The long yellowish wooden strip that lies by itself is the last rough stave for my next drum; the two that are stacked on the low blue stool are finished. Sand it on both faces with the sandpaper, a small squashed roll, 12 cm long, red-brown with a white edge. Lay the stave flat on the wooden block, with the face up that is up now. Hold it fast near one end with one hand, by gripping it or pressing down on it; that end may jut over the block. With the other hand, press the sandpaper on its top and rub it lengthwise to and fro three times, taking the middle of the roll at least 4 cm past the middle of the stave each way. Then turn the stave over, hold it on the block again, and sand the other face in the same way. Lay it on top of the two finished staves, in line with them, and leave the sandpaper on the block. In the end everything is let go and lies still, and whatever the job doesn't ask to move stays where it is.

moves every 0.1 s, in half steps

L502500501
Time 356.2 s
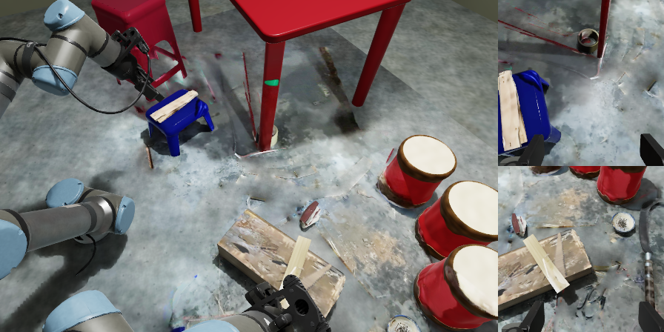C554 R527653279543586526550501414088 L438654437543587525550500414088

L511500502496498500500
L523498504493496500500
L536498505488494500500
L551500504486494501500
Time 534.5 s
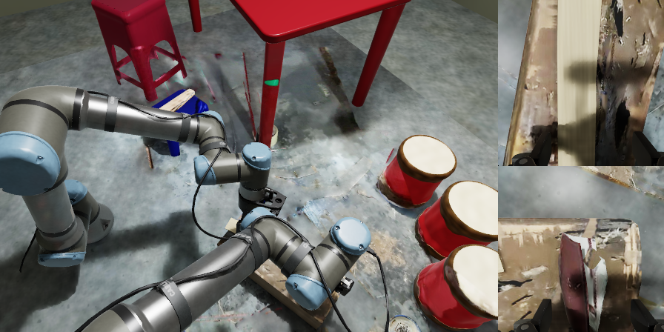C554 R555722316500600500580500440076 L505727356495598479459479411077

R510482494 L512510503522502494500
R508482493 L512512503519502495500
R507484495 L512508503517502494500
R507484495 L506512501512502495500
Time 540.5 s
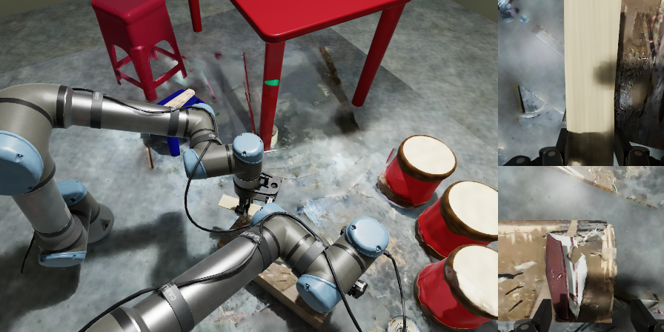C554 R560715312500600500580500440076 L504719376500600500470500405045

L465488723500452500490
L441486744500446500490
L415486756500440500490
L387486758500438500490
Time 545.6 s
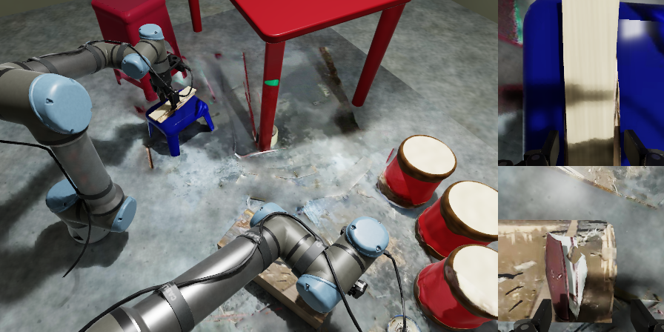C554 R560715312500600500580500440076 L424717490500600500578500437066

L499484502500500500505
L499474502
L500464500
L500464500
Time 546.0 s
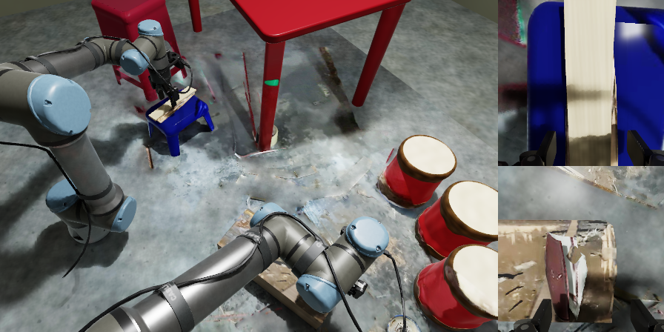C554 R560715312500600500580500440076 L424713490500600499578500437069

L499462502
L499464502
L499462502
L500464500
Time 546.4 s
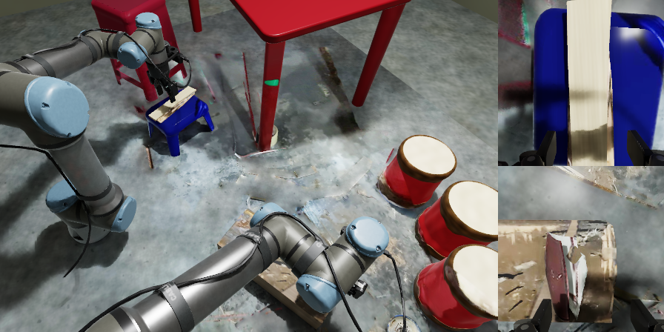C554 R560715312500600500580500440076 L424707490500600499578500437069

L500474500
L500476500
L500474500
L499468502
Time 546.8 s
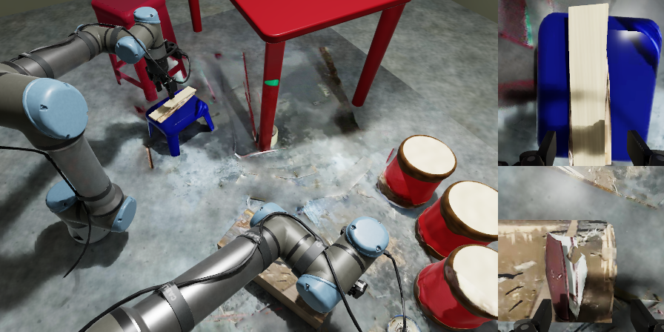C554 R560715312500600500580500440076 L424703490500600499578500437069

L500470500
L500480500
L500488500
L500496500
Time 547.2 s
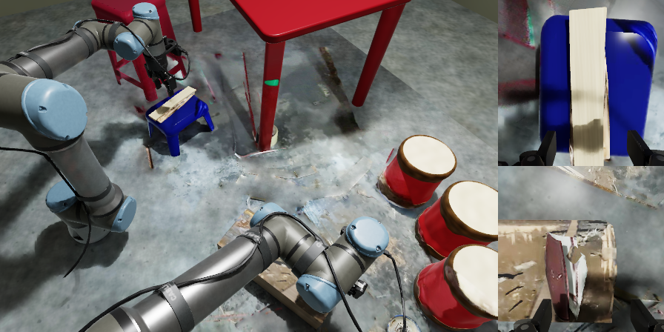C554 R560715312500600500580500440076 L424700490500600500578500437069

L500496500
L500496500
L500496500
L500496500
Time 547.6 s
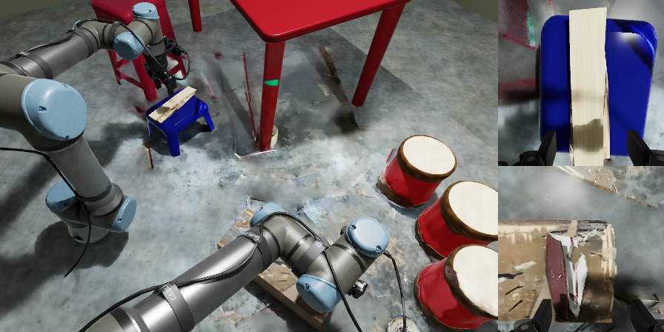C554 R560715312500600500580500440076 L424700490500600500578500437069

hold
hold
hold
hold
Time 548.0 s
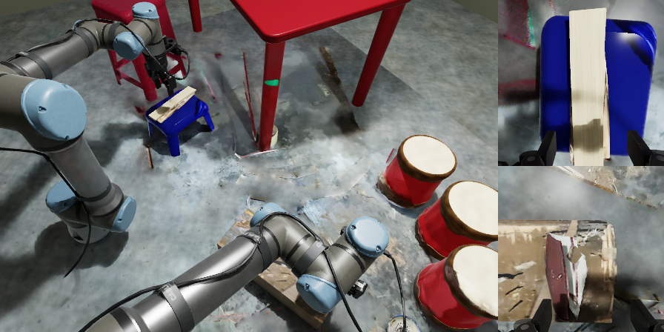C554 R560715312500600500580500440076 L424699490500600500578500437069

hold
hold
hold
hold
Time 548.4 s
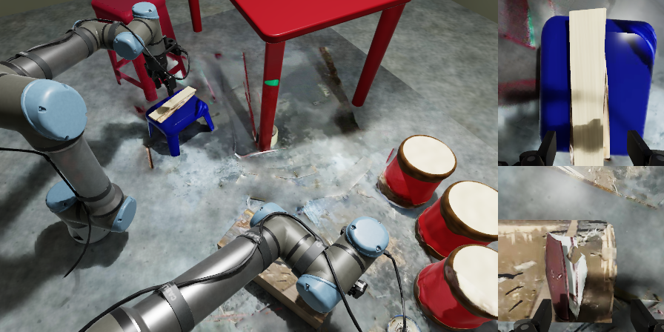C554 R560715312500600500580500440076 L424699490500600500578500437069

done
